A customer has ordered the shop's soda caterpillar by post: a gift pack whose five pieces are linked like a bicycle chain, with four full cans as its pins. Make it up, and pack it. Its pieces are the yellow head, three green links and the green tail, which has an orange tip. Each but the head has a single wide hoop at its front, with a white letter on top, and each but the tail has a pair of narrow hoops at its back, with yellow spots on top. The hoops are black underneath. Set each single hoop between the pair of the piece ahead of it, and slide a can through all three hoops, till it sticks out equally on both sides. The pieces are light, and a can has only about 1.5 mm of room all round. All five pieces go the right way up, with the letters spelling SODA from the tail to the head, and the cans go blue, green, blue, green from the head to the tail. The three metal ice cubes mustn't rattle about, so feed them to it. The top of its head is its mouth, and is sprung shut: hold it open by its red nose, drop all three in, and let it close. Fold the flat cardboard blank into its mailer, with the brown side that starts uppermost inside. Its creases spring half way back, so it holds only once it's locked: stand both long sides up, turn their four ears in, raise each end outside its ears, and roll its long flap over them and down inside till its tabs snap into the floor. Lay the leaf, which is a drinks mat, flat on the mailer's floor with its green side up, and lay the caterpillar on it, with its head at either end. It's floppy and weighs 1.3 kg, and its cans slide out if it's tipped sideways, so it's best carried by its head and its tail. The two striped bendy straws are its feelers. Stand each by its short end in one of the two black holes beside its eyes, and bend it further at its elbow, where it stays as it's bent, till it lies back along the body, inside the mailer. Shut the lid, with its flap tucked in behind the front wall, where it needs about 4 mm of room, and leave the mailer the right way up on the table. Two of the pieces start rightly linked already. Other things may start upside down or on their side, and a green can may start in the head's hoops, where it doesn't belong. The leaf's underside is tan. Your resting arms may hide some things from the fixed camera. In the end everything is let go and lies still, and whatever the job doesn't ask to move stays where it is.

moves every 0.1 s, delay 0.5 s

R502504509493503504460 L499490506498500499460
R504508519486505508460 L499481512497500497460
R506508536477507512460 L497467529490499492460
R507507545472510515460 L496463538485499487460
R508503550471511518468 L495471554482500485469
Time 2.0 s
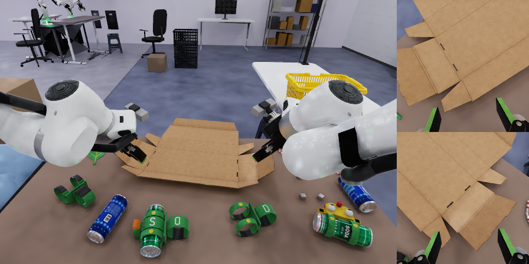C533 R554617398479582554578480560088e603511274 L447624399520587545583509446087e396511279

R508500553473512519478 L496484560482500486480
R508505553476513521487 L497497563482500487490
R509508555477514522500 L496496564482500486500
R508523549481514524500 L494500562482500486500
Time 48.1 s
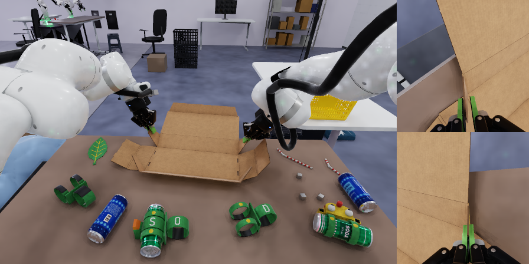C533 R549636442459583537591540512004e593525321 L451636457540591489583459462014e418548346

R500500498507500499497 L498501498502502502500
R500501497506501499497 L499501497
R500501498505500500497 L499500496502501502500
R500500498505500499497 L499500497502501502500
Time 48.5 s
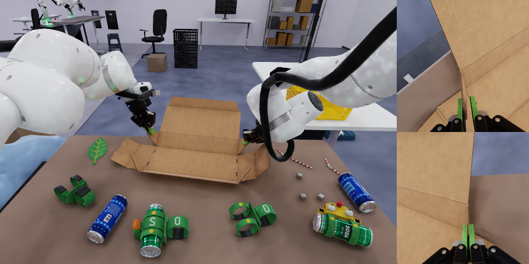C533 R549636439462575554592534518004e593523318 L451635454535593493582466454014e420543342

R500501496509501499497 L500500495503502502500
R499501495511501498497 L498501495503503503500
R498500494513500498497 L498501494504502504500
R499501494513501498497 L499500493504502504500
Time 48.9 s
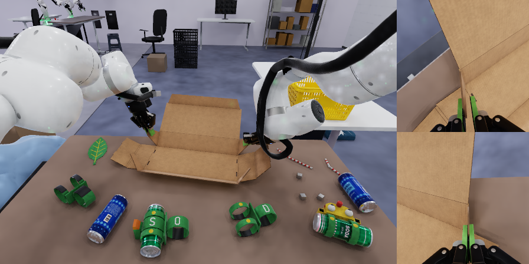C533 R549635437462570560592531522004e594523319 L450636452532594494581469451014e420540340

R501501495507501499497 L499500496502501502486
R502501497 L499501498500500501486
L499501501500500500489
hold
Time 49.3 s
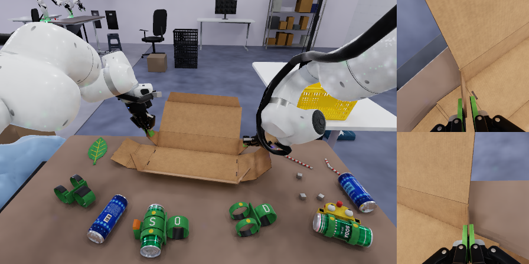C533 R548635436463564568593527525004e591523318 L450636451529596497581473447014e421538337

hold
hold
hold
hold
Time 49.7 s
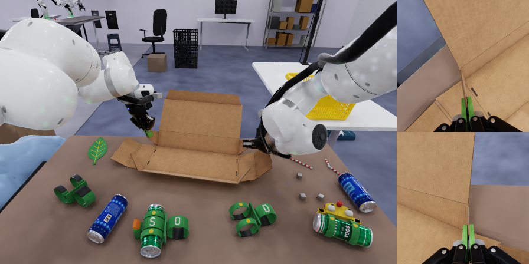C533 R548635435464558573593523527004e589522315 L450636449527596499581477446003e422536335

hold
R499501500500500500519
R499500500500500500519
R499500500500500500517
R501499500500500500507
R504486501
R508473501
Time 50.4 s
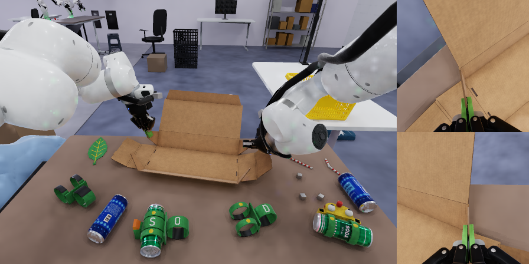C533 R549635435465558573594523527004e589522315 L450636449527596499581477446003e422536335

R511456494497502504500
R508466490496503504500
R507470488495502504500
R506474491495503505500
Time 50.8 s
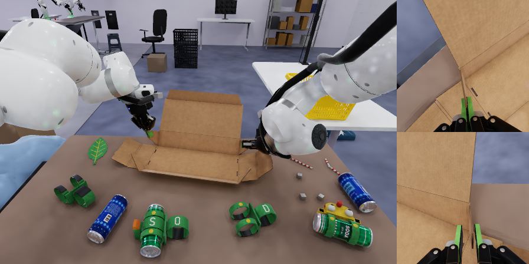C533 R549636434465559573594523527022e589521314 L450636449527596499581477446003e422536335

R512474483493504507512
R512479473492505507512
R514486466490505508510
R513486472491505508500
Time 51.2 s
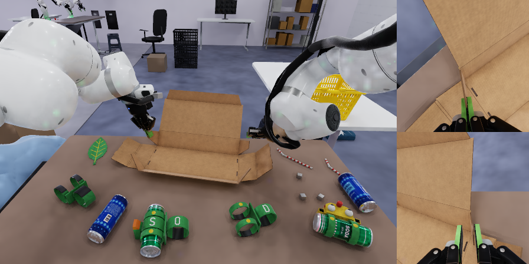C533 R552621432465560572593528523022e593517306 L450636449527596499581477446003e422536335

R519504461488508510500
R524525449484511513500
R521539457486509511500
R513536475490506508500
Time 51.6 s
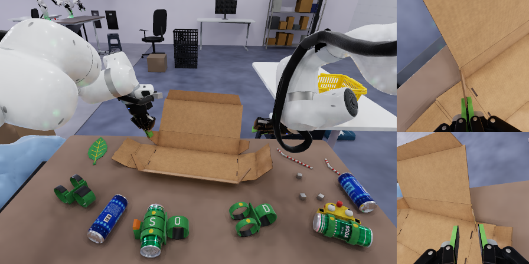C533 R556612425464564568591539512034e596513293 L450636449527596499581477446003e422536335

R503521493496503504500
R500509498
R498494502
R499497500
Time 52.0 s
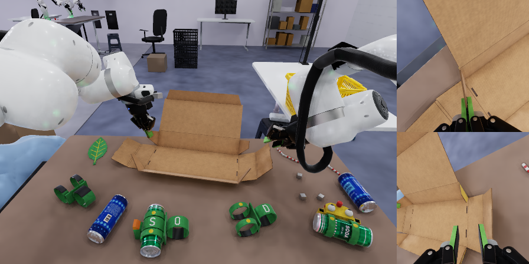C533 R565617408463570561585552492034e598511280 L450636449527596499581477446003e422536335

hold
hold
hold
hold
